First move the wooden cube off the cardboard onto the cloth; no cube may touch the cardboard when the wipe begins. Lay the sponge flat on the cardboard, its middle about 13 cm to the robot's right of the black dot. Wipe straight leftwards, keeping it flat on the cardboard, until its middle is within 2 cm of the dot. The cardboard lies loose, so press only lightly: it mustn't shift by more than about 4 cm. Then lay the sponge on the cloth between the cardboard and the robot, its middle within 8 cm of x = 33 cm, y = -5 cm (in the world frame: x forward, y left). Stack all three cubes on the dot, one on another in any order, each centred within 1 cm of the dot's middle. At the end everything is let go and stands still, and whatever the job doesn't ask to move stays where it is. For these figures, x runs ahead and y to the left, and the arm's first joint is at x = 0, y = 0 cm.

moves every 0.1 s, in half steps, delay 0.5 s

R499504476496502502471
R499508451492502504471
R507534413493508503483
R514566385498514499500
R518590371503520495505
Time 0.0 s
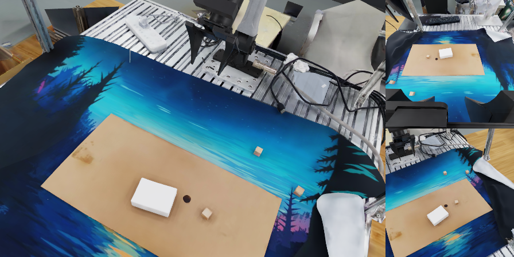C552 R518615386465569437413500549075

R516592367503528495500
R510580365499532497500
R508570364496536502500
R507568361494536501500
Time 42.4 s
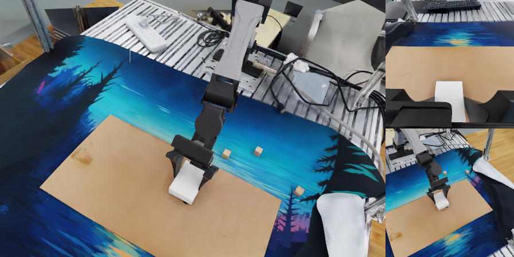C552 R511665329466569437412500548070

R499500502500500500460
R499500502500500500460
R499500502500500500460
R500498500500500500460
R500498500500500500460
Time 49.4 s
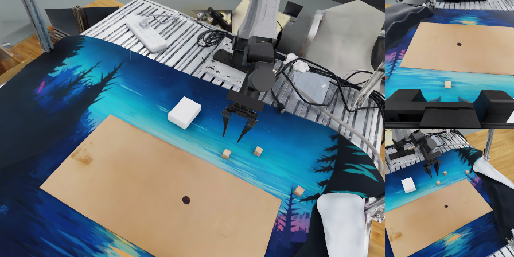C552 R543661364470571436409499542043

hold
hold
R494508484
R488512468498500499500
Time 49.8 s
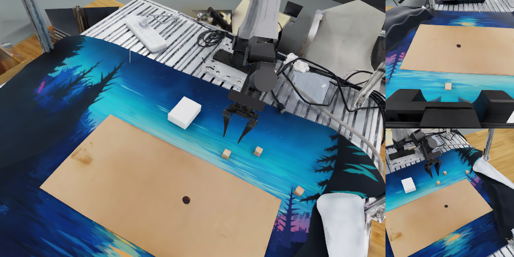C552 R543660362468570436410499544043

R481524459498502499500
R480530458
R481526466
R483520475
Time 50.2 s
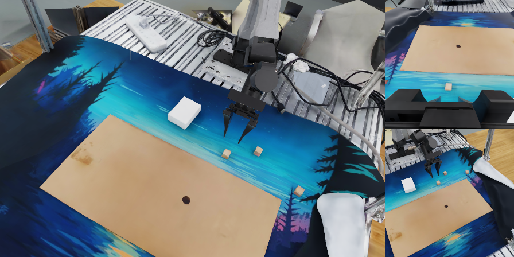C552 R543660362468570436410499545043

R489516483496500499500
R490516486
R492510490
R493504493
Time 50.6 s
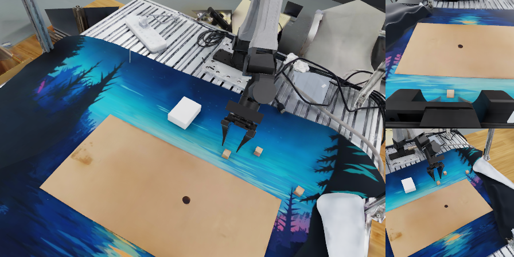C552 R543664357468571437411499545043

R494498494
R493498496
R494500498
R494500498
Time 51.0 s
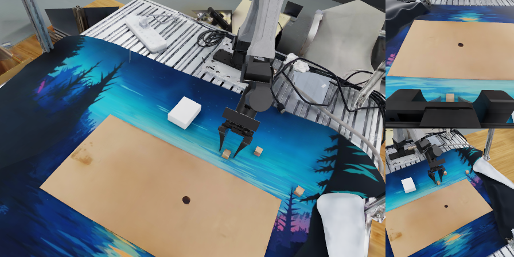C552 R541669355467571438411499546043

R496500499
hold
hold
R501504503
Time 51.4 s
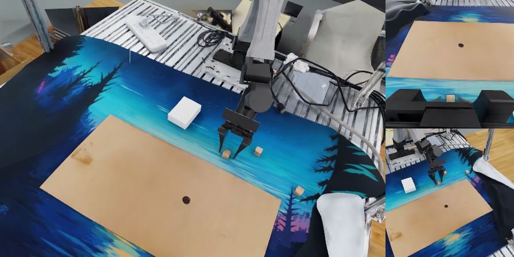C552 R541669354467570437411499546043

R499504504
R499504504
R499504504
R499504504
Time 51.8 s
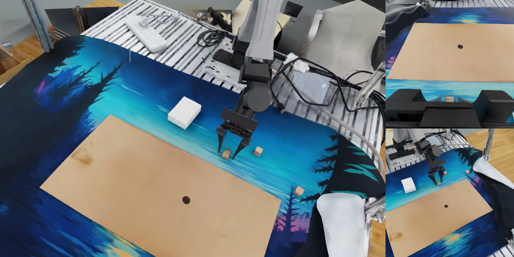C552 R540668354467570436411500546043

R499504504
R499504504
R499504504
hold
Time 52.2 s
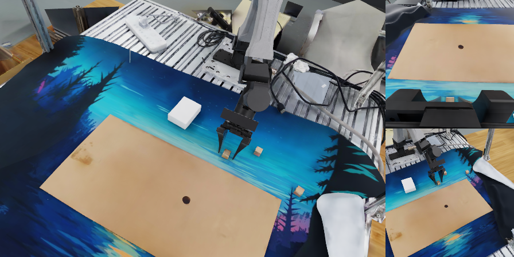C552 R540668354468570436411500545043

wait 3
R500500500502500501460
R500500500502500501460
R500500500502500501469
R500500500500500500484
R500500500500500500485
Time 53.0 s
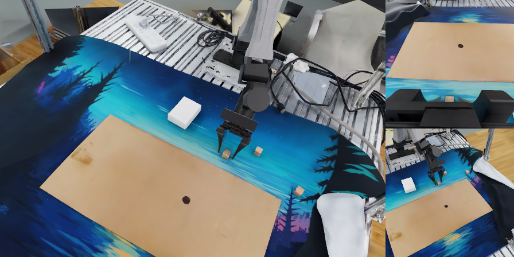C552 R540669354468570436411500545043

R500500500500500500485
R500478500
R498458499
R474430481500498500490
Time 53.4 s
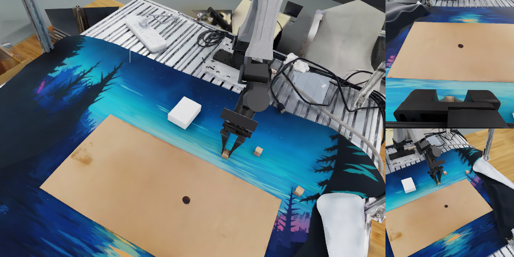C552 R540669354468570436411500545016

R450404463500496500490
R411406427494492501490
R390430409494486501490
R395474398500480500490
R412512394510476499490
R444528389511476498490
R464522380506478499490
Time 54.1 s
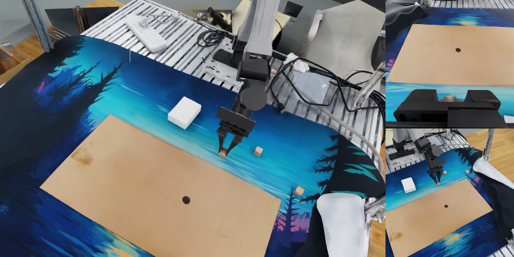C552 R535662351467571437411499546016

R487532415502482497490
R500546452502486497490
R509548489505490496490
R511540495504492498490
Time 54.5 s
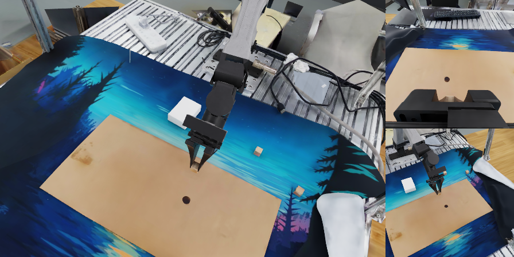C552 R514656331468567434410499543016

R509526494501496498490
R507518493
R507512493
R507510493
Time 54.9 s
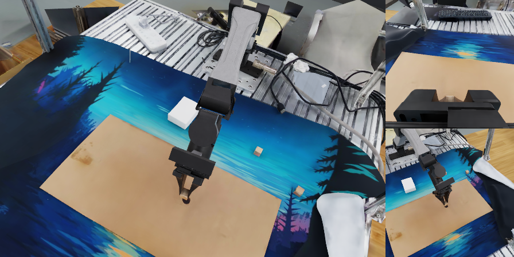C552 R509662318473568432407499536016

R508508496
R506508494
R505508496
R507508497
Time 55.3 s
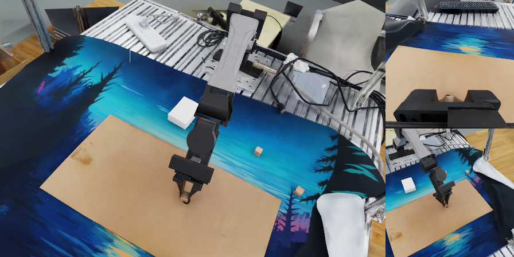C552 R510667318474570433406499535016

R507506497
R504504498
hold
hold
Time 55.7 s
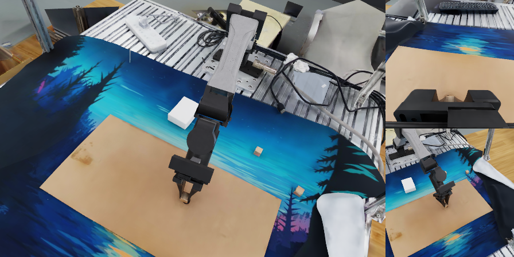C552 R510667318474570433406499535016

hold
hold
R500500500500500500531
R500500500500500500530
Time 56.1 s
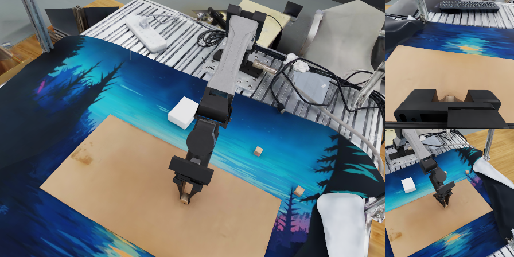C552 R510668318475570433406499534016

R500500500500500500528
R500500500500500500508
hold
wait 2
R503484509
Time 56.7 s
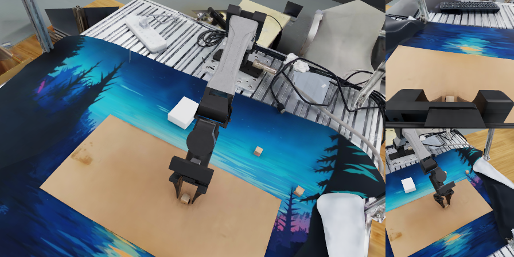C552 R510668318475570433406499534041

R507470519
R517432540
R527388558497502501500
R553372576494508501500
R574364577491512503500
R603404580492518502500
R618452582496522499500
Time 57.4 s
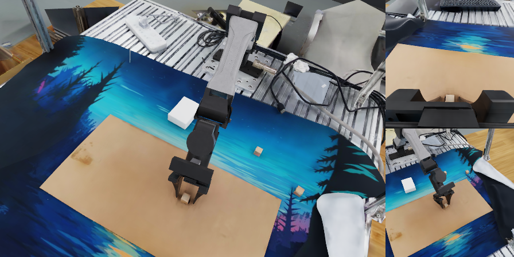C552 R511669319475570433406499534044

R619494588498526499500
R612510588500532500500
R603502580494536501500
R600486570487536501500
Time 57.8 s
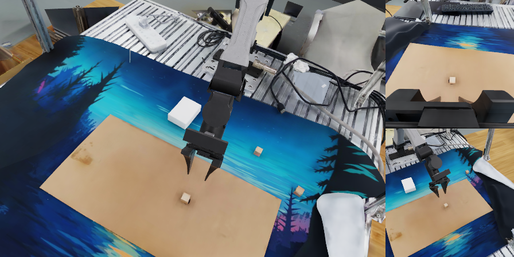C552 R519656331474570434407500536044

R597480564484536502500
R594480561483536501500
R581484555484532502500
R565490557490530501500
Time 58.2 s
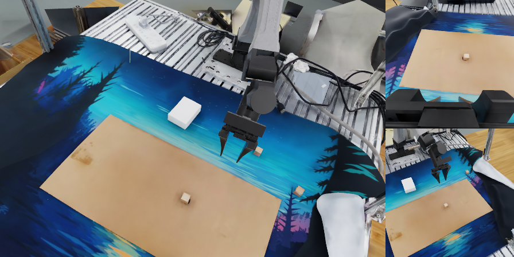C552 R542659347471574440409498541044

R537488546492526502500
R519484536492522502500
R500478522492518502500
R493474514493514503500
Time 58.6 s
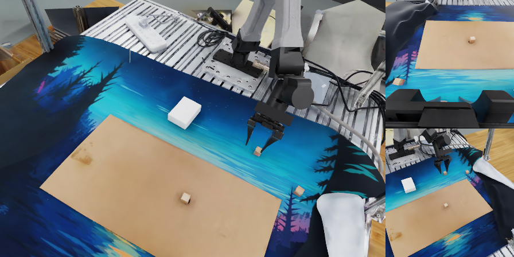C552 R562661357465573441413498550044

R490474508494510501500
R491474506494506501500
R495472504494504501500
R495472504494504501500
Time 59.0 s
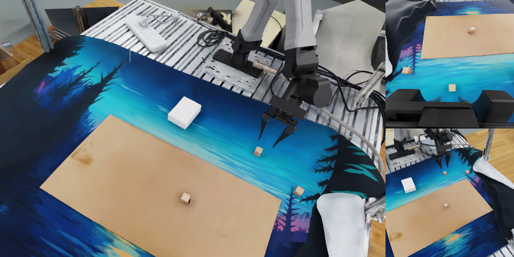C552 R571663364460572443418499557044

R495478504
R496488502
hold
hold
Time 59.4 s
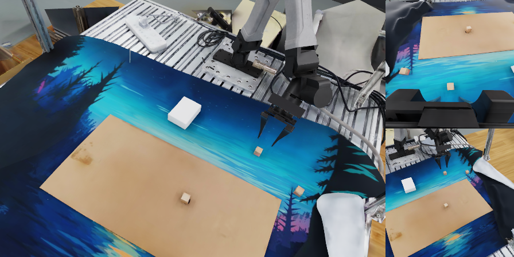C552 R571663365458571444420499559044

hold
hold
hold
R497502483496496499500
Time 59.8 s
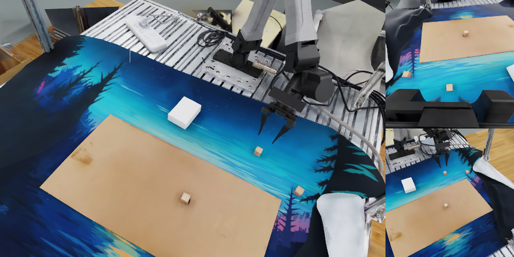C552 R570660365457570443421500561044

R490506467494492498500
R483518460496486499500
R476532460500482500500
R478542469503482499500
R487544477504482501500
R496536481503484499500
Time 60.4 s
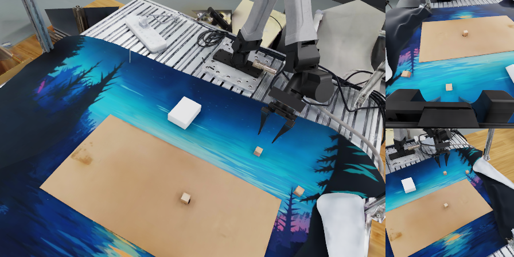C552 R570660365457569443420500560044

R500532481501486498500
R498532484501490498500
R495536489504494498500
R496530492504496498500
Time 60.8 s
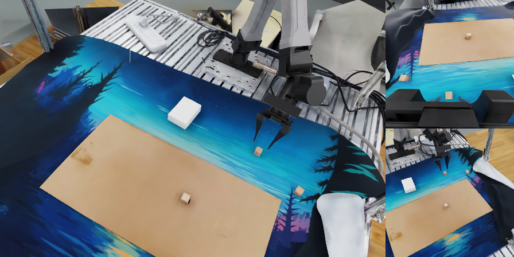C552 R566662361459569440418500557044

R494524494
R497516493
R497514493
R496516495
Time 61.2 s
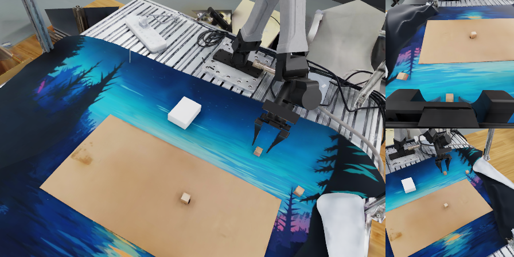C552 R566665359462569439415500553044

R496516495
R498514496
R499510497
hold
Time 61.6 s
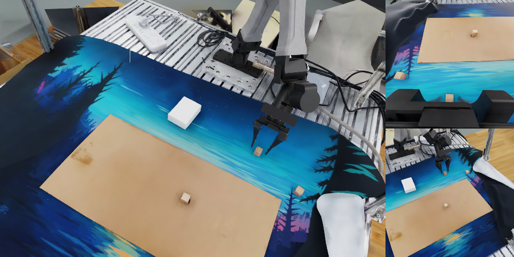C552 R566667359462570439415499552044

hold
hold
hold
hold
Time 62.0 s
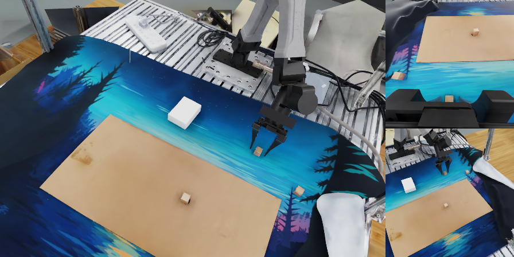C552 R565669358463570439414500552044

R499500502500500500460
R499500502500500500460
R499500502500500500468
R499500502500500500484
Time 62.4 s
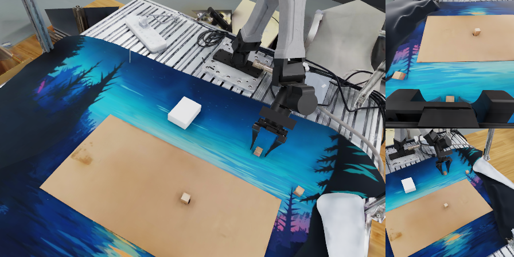C552 R566669358464570439414500551044

R499500502500500500485
R499498502500500500485
R499480502
R499460502
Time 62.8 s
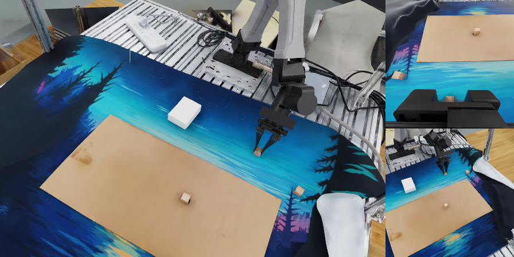C552 R566669358464570439414500551016

R479426491499498502490
R459390478497494501490
R418386451493492500490
R389402436493488500490
R372444440499482502490
R372478447506476502490
R382498439508472503490
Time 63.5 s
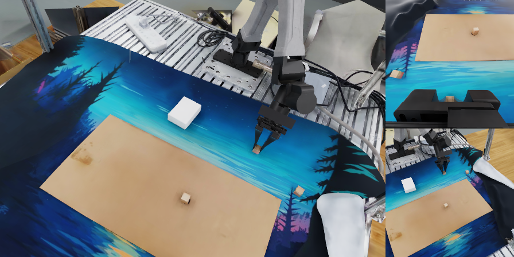C552 R564667359464572441414498551016

R387502428508470503490
R397494409503470502490
R404486394502472501490
R429490382499474502490
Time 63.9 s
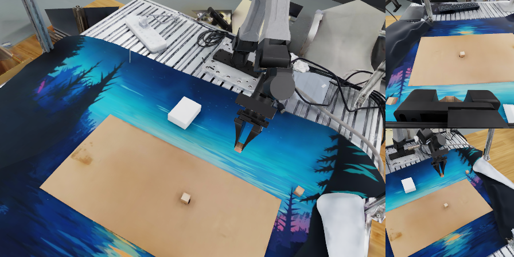C552 R543652349464568437414502551016

R455500379500478500490
R482526414504482501490
R501548448508486498490
R512550486509490497490
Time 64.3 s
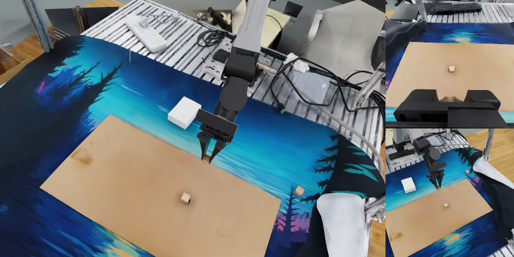C552 R520654337468570436410500544016

R514542497507494497490
R511524498504496498490
R511520498
R509518497
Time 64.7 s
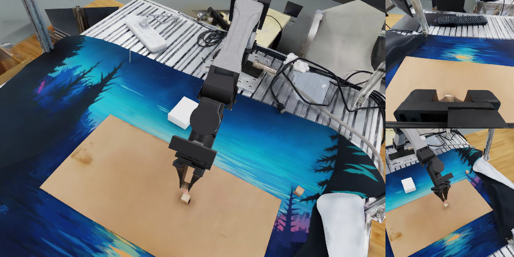C552 R509655318472567431407500537016

R509516497
R508512496
R508508496
R508508496
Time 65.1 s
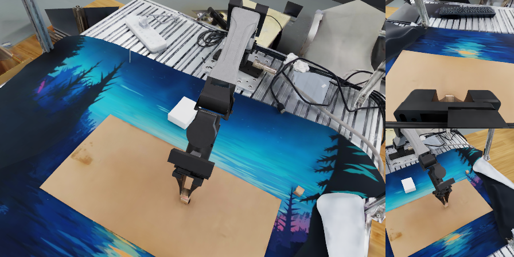C552 R509661318475570433406500535016

R508510496
R507508497
R507508497
R506504499
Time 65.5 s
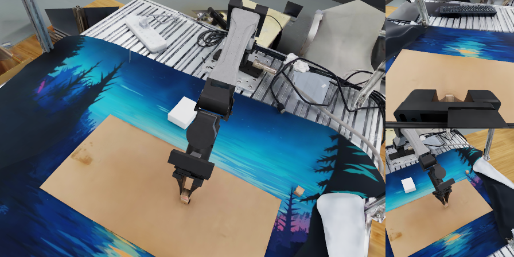C552 R510662318475570433406500535016

R507500497
R506498499
R504498498
hold
hold
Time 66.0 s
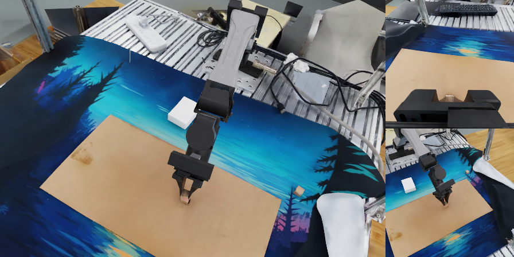C552 R510663318475570433406500534016

hold
R497498501502500501531
R497498501502500501531
R497498501502502501528
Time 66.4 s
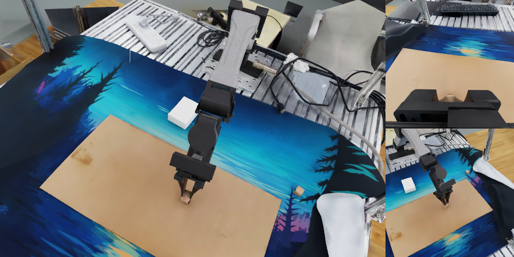C552 R511663318476570433406500534016

R499498502500502500508
R500498500
hold
hold
R502484511
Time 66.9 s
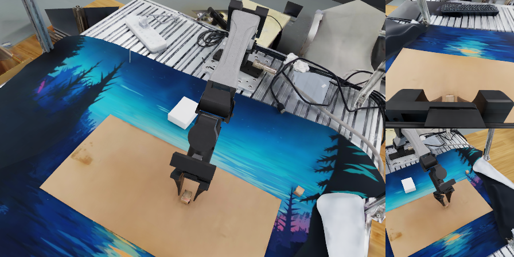C552 R511663318476570433406500534038

R507470522
R519442544500496500500
R530410560497492501500
R559392556493480503500
R585390539488466504500
R614428522491452503500
R634472518494442501500
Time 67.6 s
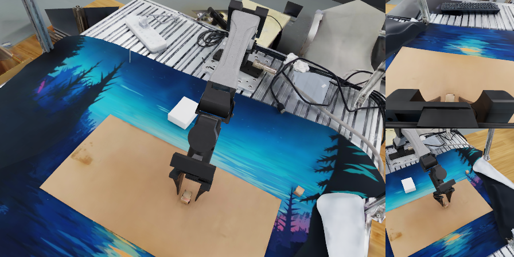C552 R511665320476572434406500534045

R639502515497434501500
R634508514497432501500
R625496506493430500500
R623482499487428501500
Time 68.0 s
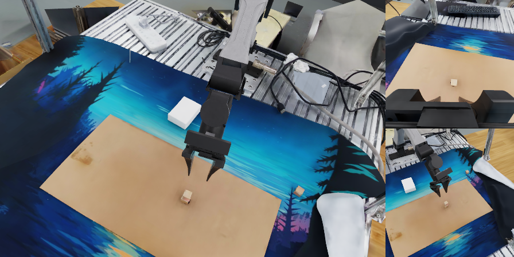C552 R520653328482571432403499525045

R625478499486428500500
R630484502487428501500
R633492506490432501500
R632500510493436500500
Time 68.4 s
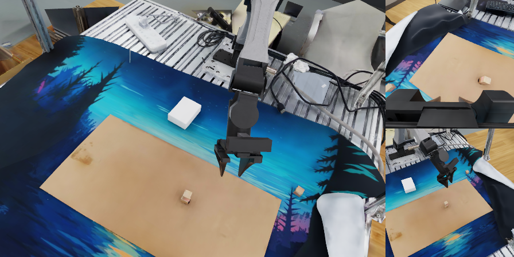C552 R539657331502574433400501498045

R615506511496448499500
R599512510498458499500
R569510504498472499500
R547504502498480499500
